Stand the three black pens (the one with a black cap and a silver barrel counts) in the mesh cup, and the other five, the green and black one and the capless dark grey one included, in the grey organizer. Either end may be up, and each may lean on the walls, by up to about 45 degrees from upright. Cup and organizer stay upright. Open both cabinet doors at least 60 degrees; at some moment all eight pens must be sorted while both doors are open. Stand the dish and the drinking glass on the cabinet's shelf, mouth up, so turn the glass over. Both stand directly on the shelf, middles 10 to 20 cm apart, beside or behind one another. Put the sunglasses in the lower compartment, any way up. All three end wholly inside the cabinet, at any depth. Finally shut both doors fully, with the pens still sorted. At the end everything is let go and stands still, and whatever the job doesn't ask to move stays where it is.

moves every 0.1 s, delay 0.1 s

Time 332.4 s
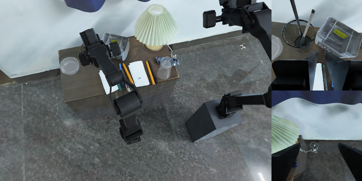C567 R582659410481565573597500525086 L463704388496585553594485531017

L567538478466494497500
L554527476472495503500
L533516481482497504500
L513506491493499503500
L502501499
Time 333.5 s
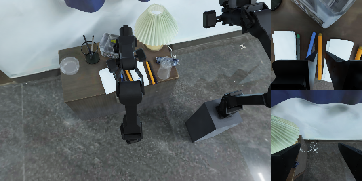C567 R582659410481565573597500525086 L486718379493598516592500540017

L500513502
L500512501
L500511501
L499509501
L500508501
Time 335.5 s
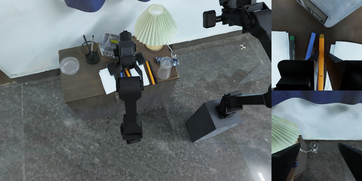C567 R582659410481565573597500525086 L485726380492598517592501540009

L501498500499500500509
L501495500
L500491500
L499488499
L498486500506499499500
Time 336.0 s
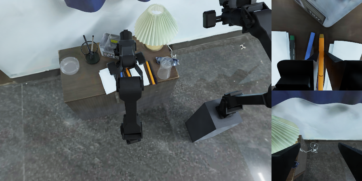C567 R582659410481565573597500525086 L486723380493599516592501539009

L496487500512498499500
L495488500514497499500
L495487499514497500500
L494487499514498500500
L494488499515498500500
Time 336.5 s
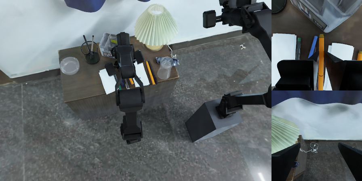C567 R582659410481565573597500525086 L483717380493593537590490542009

L494487500515498500500
L495486500514498500500
L495487499514498500500
L494487499514498501500
L497492499509499501500
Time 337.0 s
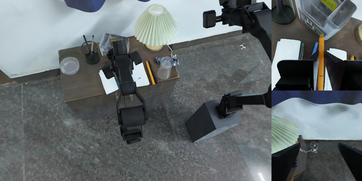C567 R582659410481565573597500525086 L480710379491580559589480541009

L499497499
L500500499
hold
hold
L501479517508503500500
L503430549525511503500
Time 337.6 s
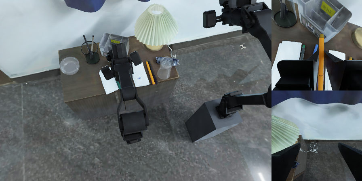C567 R582659410481565573597500525086 L480708381491577563589478540009

L506387567539517508500
L507397551535515509500
L505449521517507505500
L501489504504502501500
hold
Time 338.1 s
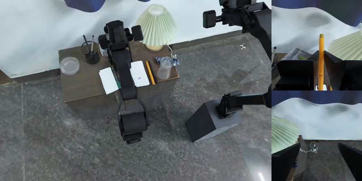C567 R582659410481565573597500525086 L483674400500544590596475512009

hold
hold
hold
L500501505506501502500
L499501509512503504500
L499503510515503506500
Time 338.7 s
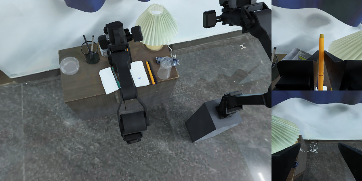C567 R582659410481565573597500525086 L482674402501537593597476509009

L499501510515503506500
L499501510514503506500
L499500510514503506500
L499501509514503506500
L499502509514502506500
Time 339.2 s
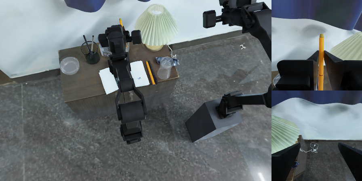C567 R582659410481565573597500525086 L482675406504513599599485498009

L499501509515502507500
L499501510514502507500
L500506506508501504500
L499511502503500501500
L499514500
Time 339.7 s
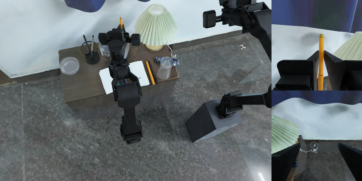C567 R582659410481565573597500525086 L482678410506496600600494494009

L499514501
L500513501
L500513501
L499513500
L499514501
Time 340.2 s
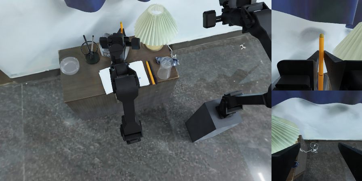C567 R582659410481565573597500525086 L482685410506496600600494494009

L499514501
L500513501
L500513501
L500512500
L499511500
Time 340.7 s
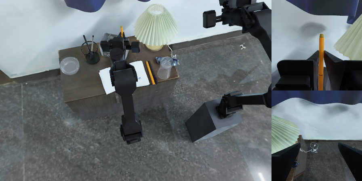C567 R582659410481565573597500525086 L482691410506496600600494494009

L500510500
L500509501
L500507500
L500503500500501500514
L499501500500500501511
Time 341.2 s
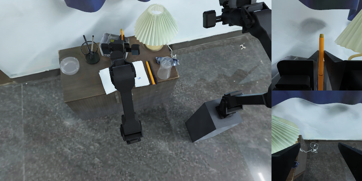C567 R582659410481565573597500525086 L481695410506496600600494494014

L500501500500500501505
L500499501500500500495
L500500501500500500505
hold
hold
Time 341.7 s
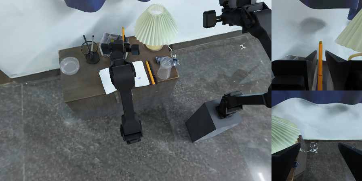C567 R582659410481565573597500525086 L482695410506496600600494494020

hold
L499499496
L499499492
L500499490
L500500490
